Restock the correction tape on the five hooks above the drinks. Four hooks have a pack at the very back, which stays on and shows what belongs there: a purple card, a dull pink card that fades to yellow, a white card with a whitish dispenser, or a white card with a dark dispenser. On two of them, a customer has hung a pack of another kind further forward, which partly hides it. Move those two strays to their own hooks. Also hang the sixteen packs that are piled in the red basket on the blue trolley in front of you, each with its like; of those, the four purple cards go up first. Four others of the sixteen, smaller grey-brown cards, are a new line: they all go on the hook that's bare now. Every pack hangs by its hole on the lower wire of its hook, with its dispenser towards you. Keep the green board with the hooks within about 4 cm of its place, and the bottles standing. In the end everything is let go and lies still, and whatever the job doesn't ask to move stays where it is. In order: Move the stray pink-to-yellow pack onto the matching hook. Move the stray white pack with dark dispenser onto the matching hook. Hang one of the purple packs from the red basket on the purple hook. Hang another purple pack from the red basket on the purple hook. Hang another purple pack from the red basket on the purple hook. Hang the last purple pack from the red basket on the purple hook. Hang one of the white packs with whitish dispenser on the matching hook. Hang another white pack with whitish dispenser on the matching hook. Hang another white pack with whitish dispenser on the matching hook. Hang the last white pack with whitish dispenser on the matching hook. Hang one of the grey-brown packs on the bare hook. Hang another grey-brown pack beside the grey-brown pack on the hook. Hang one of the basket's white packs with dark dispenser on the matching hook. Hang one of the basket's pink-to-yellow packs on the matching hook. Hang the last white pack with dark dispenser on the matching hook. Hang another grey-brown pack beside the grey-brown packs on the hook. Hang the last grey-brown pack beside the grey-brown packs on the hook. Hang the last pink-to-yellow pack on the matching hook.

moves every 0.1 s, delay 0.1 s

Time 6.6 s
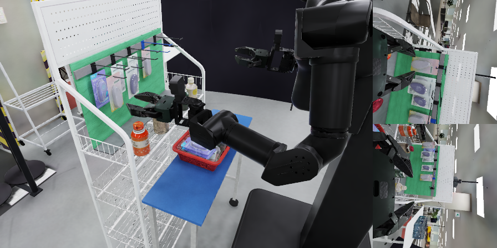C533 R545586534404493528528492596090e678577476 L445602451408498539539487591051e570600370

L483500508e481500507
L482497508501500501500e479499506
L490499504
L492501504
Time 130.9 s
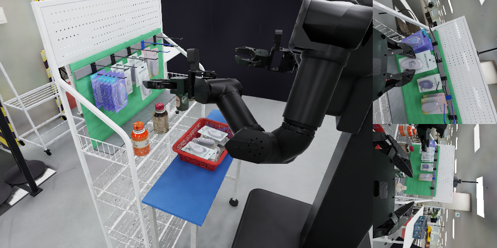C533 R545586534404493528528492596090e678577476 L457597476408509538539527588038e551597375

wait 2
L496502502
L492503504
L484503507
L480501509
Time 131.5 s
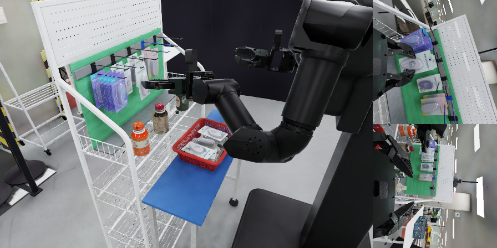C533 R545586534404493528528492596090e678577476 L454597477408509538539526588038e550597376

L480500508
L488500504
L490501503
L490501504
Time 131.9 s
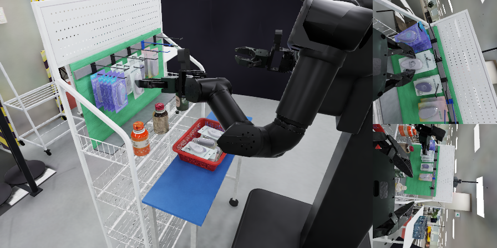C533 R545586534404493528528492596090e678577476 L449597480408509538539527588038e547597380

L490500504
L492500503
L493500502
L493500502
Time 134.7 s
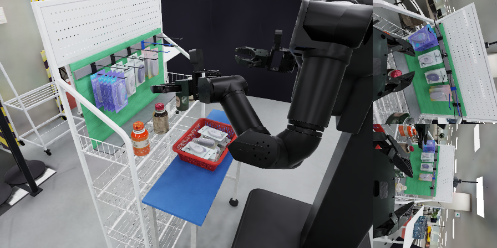C533 R545586534404493528528492596090e678577476 L466601474415523547552525582054e552595367

L529509493494511488500
L526508493494511487500e500494489
L523510495495511487500
L518513497495510486500
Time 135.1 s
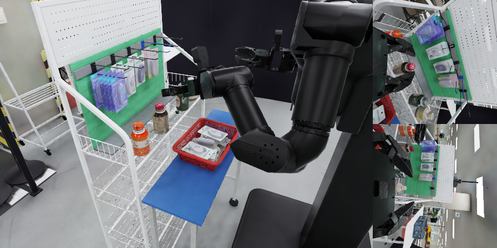C533 R545586534404493528528492596090e678577476 L477606472430541558569520570054e552592362

L514516498494510485500
L509515500495509486500
L507517500495509486500
L509519501495509485500
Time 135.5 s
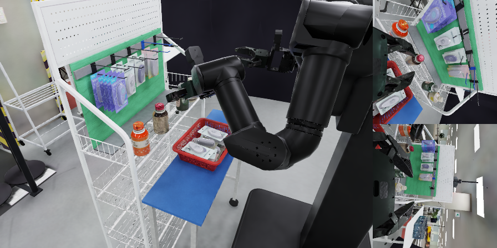C533 R545586534404493528528492596090e678577476 L485614472451560563582508557054e546591363

L507518501495508485500
L508519501495509484500e470484506
L508519501494509484500e466479503
L501512499490522507500
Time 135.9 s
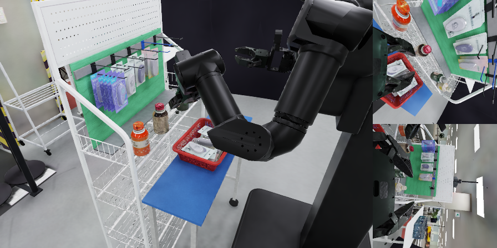C533 R545586534404493528528492596090e678577476 L491621473476573564589491545054e537586365

L498504500489537528500
L505501500489544536500
L510504500488544535500
L510505499488543534500
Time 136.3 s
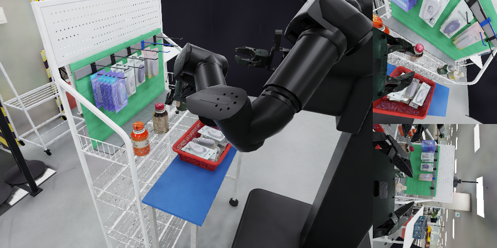C533 R545586534404493528528492596090e678577476 L488622474479574564595531496054e523567356

L507504499488543534500
L505505497487542534500
L501505496488542534500
L500504497488542534500
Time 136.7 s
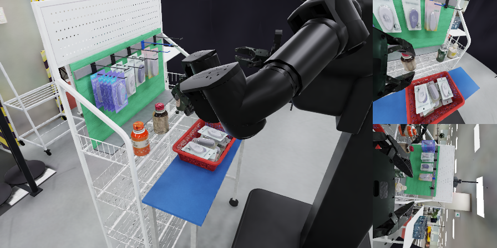C533 R545586534404493528528492596090e678577476 L491622474481574564547564440054e519555352

L497504495488541535500
L498503497489541535500
L496503497489541535500
L497501499489541535500
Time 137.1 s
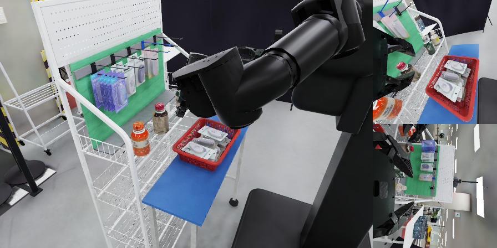C533 R545586534404493528528492596090e678577476 L491624473481575563468556424054e516549352

L497499499489541535500e492493509
L505511500490527513500e490499517
L512521502489512493500
L513526503486504492500
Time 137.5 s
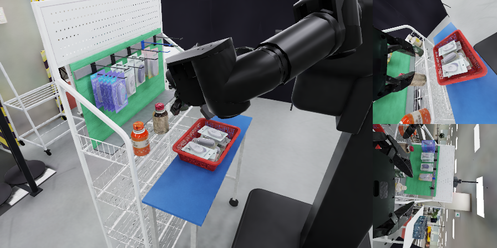C533 R545586534404493528528492596090e678577476 L494627473488579560423530444054e512547358

L512529502482501496500
L515529502481499499500
L512527502481498502500
L513525501482498502500
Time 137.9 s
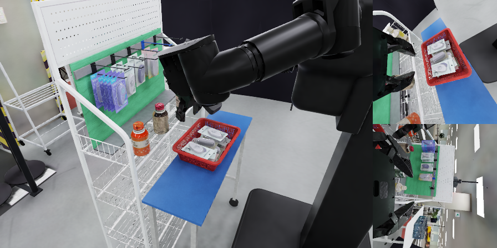C533 R545586534404493528528492596090e678577476 L499637474493591541424522439054e507549372

L511520501485498502500
L507516500488498501500
L503510500494499501500
L501508500495500501500
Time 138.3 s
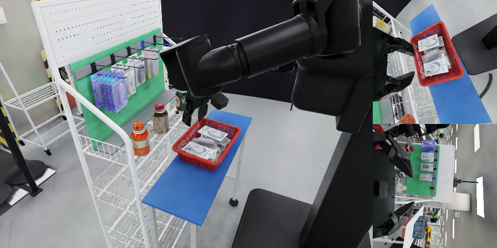C533 R545586534404493528528492596090e678577476 L504645475491598519425506434054e505552388

L502509499494499501500
L505509501494499501500
L502508499494499501500
L503507500495499500500
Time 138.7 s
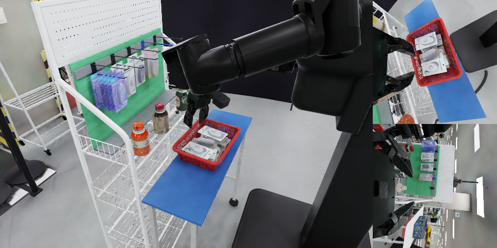C533 R545586534404493528528492596090e678577476 L506648475489599512426500433054e505554393

L502507500495499500500
L503507499495500501500
L502506499496500501500e503507508
L501503499e502506502
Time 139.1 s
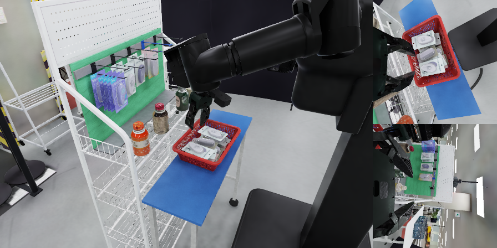C533 R545586534404493528528492596090e678577476 L507651475489599506426496433054e506555398

hold
hold
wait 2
L501511489498500496500
L502522479497500492500
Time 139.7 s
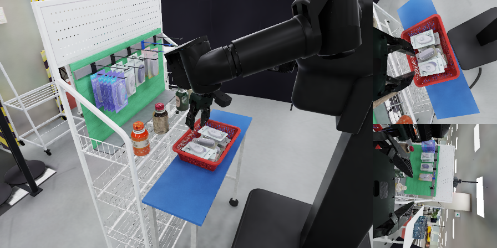C533 R545586534404493528528492596090e678577476 L507652475490599504426495433054e506556399

L501524475496499491500
L500526480496499494500
L500529486498499495500
L502526491499500497500
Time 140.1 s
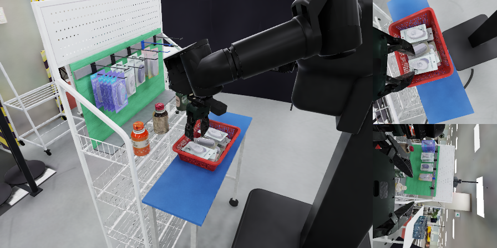C533 R545586534404493528528492596090e678577476 L508662467500600500426500433054e507558398

L500520495
L501516500
L500515499
L500509499499500500469
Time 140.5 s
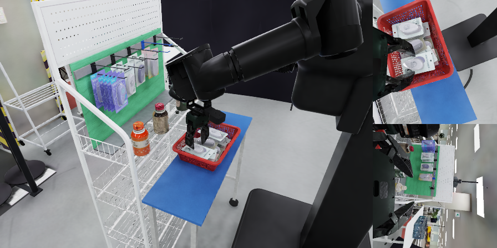C533 R545586534404493528528492596090e678577476 L508670466502600499426501433054e509561400

L500503500500500500469
L500500501500500500475
L500500500500500500485
L500500500500500500485
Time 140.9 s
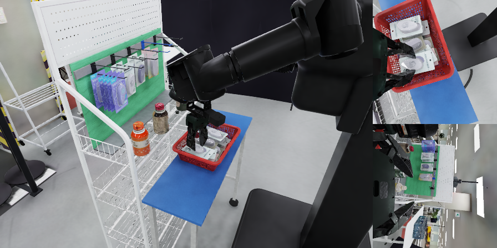C533 R545586534404493528528492596090e678577476 L509671466502600499426501433038e509562400

L500500500500500500485
L499488500501500502490
L499475500501500503490
L499458502505500508490
L499447504508500513490
L503465503505501508490
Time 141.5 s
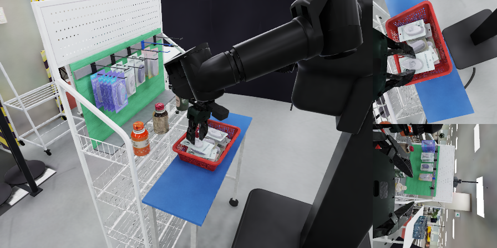C533 R545586534404493528528492596090e678577476 L507660465493600502427496432038e507559394

L505487505502501502490
Le502504499
hold
hold
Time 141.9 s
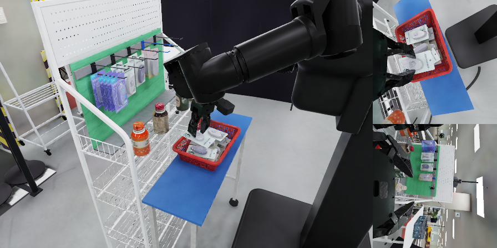C533 R545586534404493528528492596090e678577476 L508654466488599505427494432038e507557388

hold
hold
L494487501509502499490
L489474501517503498490
L485467500519503498490
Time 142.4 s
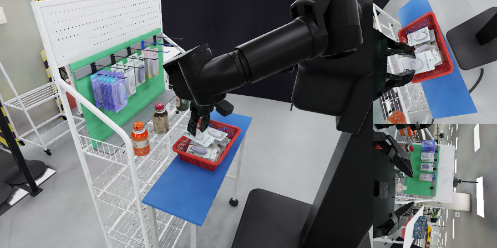C533 R545586534404493528528492596090e678577476 L507651466489599513426501433038e507556383

L488466503520503498490
L488466502520503498490
L488466501520503498490
L487464501519501502490
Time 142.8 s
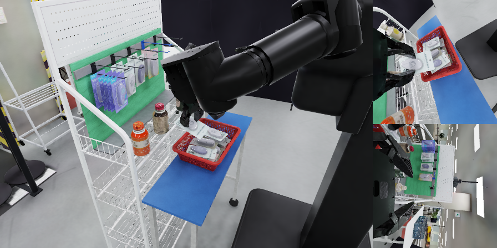C533 R545586534404493528528492596090e678577476 L501637466494591541423522440038e510550364

L485463501518499505490
L488463502516498509490
L487465501513495512490
L498479501512479492490
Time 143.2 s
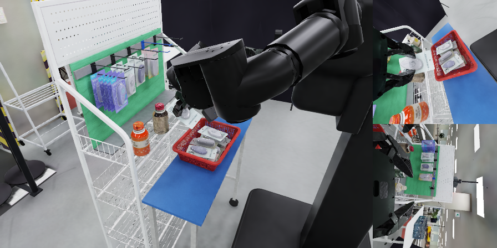C533 R545586534404493528528492596090e678577476 L493623466483577561422528444038e517546350

L503494501512464472490
L501503499511459465490
L501502499511460464490e512515493
L502501499511460464490e511516494
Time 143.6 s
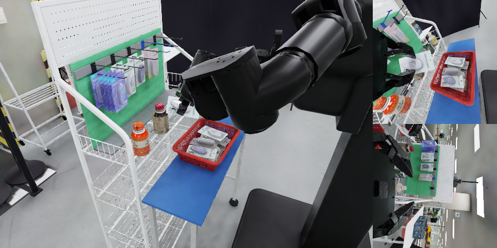C533 R545586534404493528528492596090e678577476 L493619467479573565465556425038e522547345

L502501500511459464490
L503500500511460465490
L503499502512460465490
L503498502512460465490
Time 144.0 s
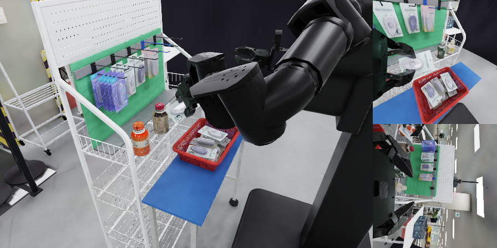C533 R545586534404493528528492596090e678577476 L493620466479574564552564444038e525554344

L502497502512460465490
L500496502512459466490
L498496501512459465490e518548518
L497497500512458464490e529563528
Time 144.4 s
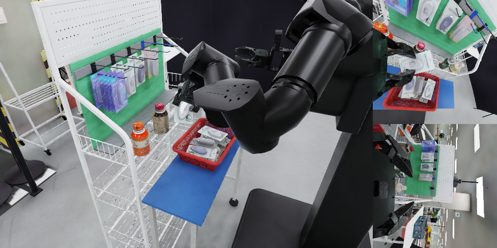C533 R545586534404493528528492596090e678577476 L494620467479574564593535490038e526561347

L494498498512456463490
L487487498511470486490
L482477497509484508490e522509490
L488471499507491516490e515495477
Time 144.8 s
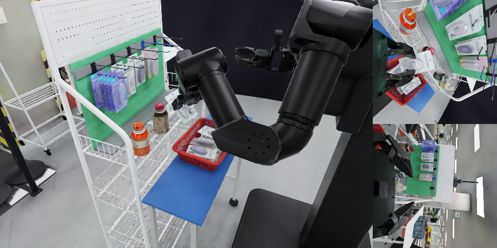C533 R545586534404493528528492596090e678577476 L491616467471570565589495546038e540585359

L492474499506492516490
L492474501507491516490
L490475502507491516490
L488480504506490515490
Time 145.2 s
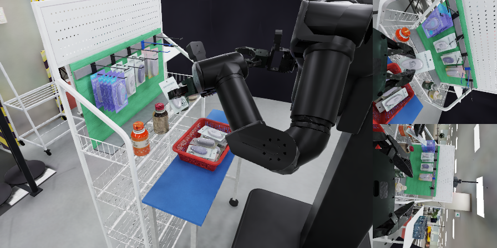C533 R545586534404493528528492596090e678577476 L486606466449556565582509557038e546585353

L485483506506490514490
L482487509507489513490
L478491510507488513490
L478497511505489511490
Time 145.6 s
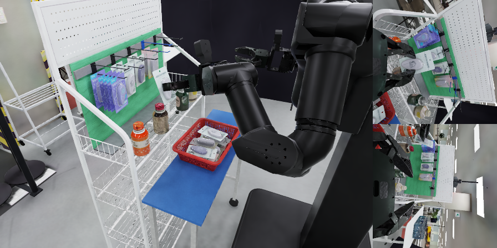C533 R545586534404493528528492596090e678577476 L476597468425533557565522572038e551589355

L479499510504491509490
L481499509504492507490
L490501505502495503490
L492500504502497503490
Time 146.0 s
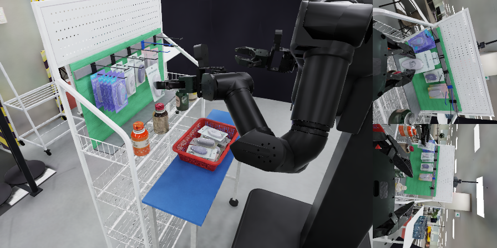C533 R545586534404493528528492596090e678577476 L468596471415521549553525581038e552593362

L489498503502496504490
L490500504502496503490
L492499504502496503490
L493499502501497503490
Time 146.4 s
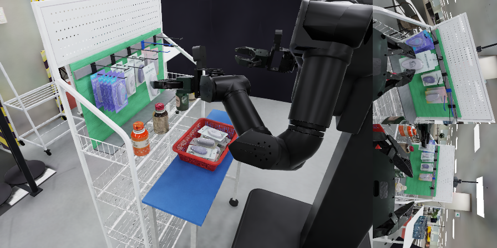C533 R545586534404493528528492596090e678577476 L464595473412515544547526585038e552595366

L494499503501497503490
L493498502502497503490
L494500503502497502490
L495500501
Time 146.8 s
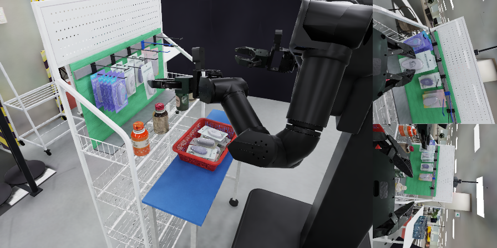C533 R545586534404493528528492596090e678577476 L462595474410511541543526587038e552596369

L499499501
L499499500
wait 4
L499500501
L497501502
L496501502
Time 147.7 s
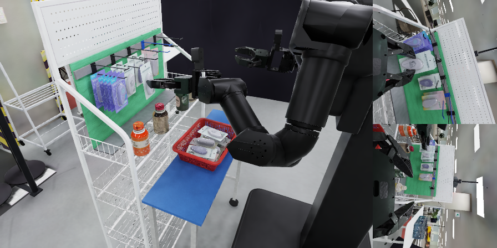C533 R545586534404493528528492596090e678577476 L461595474409510540541526588038e552596371

L496501503
L495501503
L495502503
L495503502
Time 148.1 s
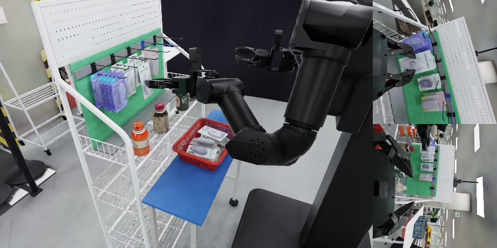C533 R545586534404493528528492596090e678577476 L459596475409510539541526588038e551596372

L495503503
L496502503
L498501502
hold
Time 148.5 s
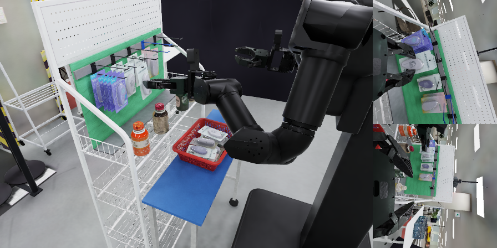C533 R545586534404493528528492596090e678577476 L457596476409510539540526588038e550597373

hold
hold
L496502502
L492504504
L487504506
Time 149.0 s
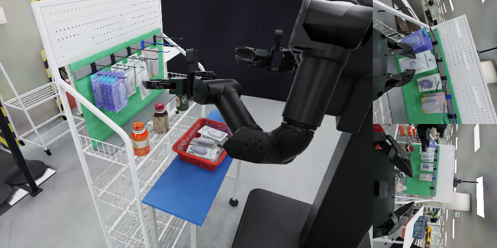C533 R545586534404493528528492596090e678577476 L456597476409510540541526588038e550596374

L486502507
L486500505
L492500503
L494500502
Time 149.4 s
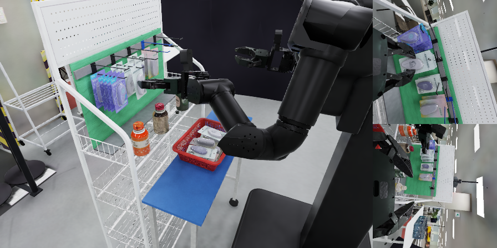C533 R545586534404493528528492596090e678577476 L451598479409510540541526588038e547596377

L493500503
L492500503
L493501502
L493501502
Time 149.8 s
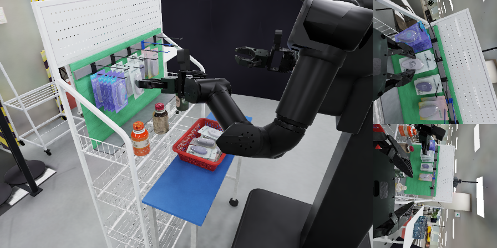C533 R545586534404493528528492596090e678577476 L448598480409510540541526588038e546596378

L493500503
L495500502
L498500500500500500517
L499501500500500500517
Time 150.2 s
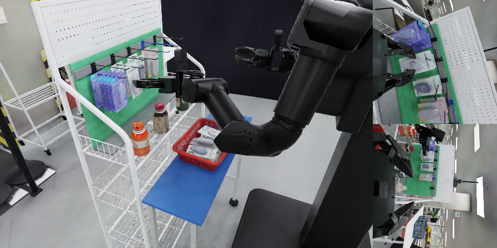C533 R545586534404493528528492596090e678577476 L446598481409510540541526588038e545596380

L500500500500500500515
L500500500500500500506
hold
hold
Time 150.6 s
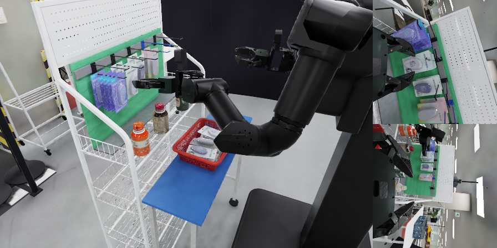C533 R545586534404493528528492596090e678577476 L446598481409510540541526588054e545596380

hold
hold
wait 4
L511501495
L522501490
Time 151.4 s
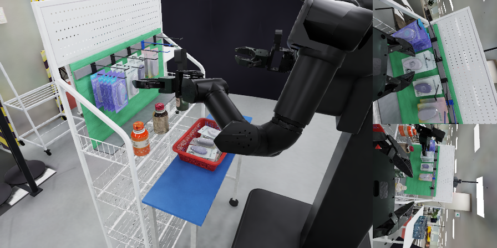C533 R545586534404493528528492596090e678577476 L447598480409509540541526588054e545596379

L531505488498503497500
L535506490498505495500
L535504491498506494500
L523502494499504496500
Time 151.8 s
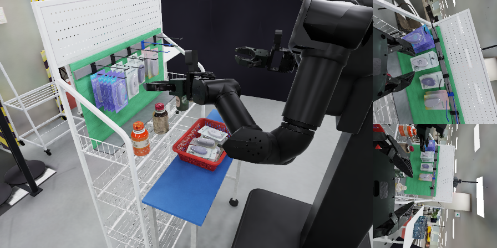C533 R545586534404493528528492596090e678577476 L457599477411514543545526586054e549596372

L522503496498506494500
L530508497496509490500
L525504496497507492500
L524505497498508491500
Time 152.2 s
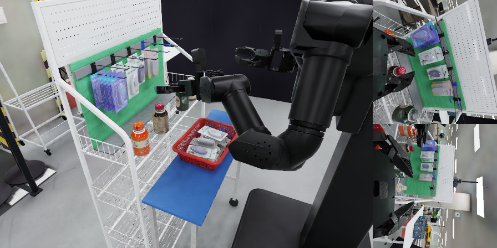C533 R545586534404493528528492596090e678577476 L469602475417525550556523580054e552594365

L528512496496510488500
L527514493496511487500
L524515493497511486500
L519518491496509486500e500496493
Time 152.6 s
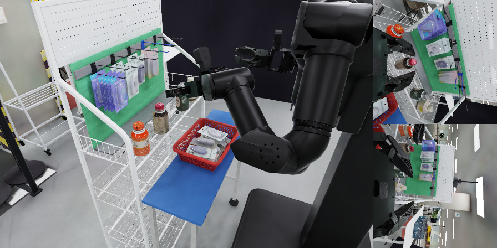C533 R545586534404493528528492596090e678577476 L480607475431540560570516570054e552592359

L516519491496509486500e498497496
L515521492497509484500
L513523490496508484500
L512522490496508485500
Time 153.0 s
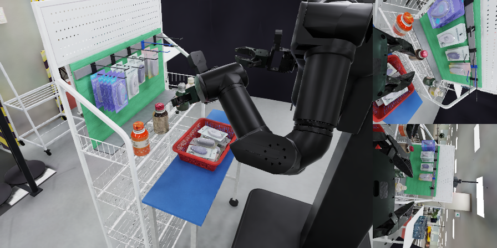C533 R545586534404493528528492596090e678577476 L491617472455559567583499556054e550589357

L513522490497509485500
L516524493494507486500
L519527497492505487500
L515517502495503492500
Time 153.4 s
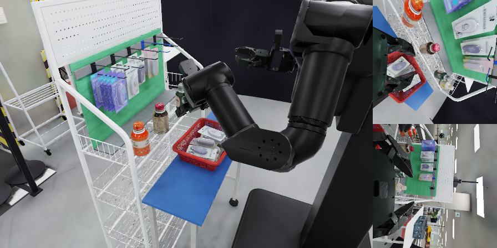C533 R545586534404493528528492596090e678577476 L497625468475570567587486548054e546587357

L515517505492500496500
L522520510489498497500e493510529
L526520515490498496500e492509530
L522521513488497498500
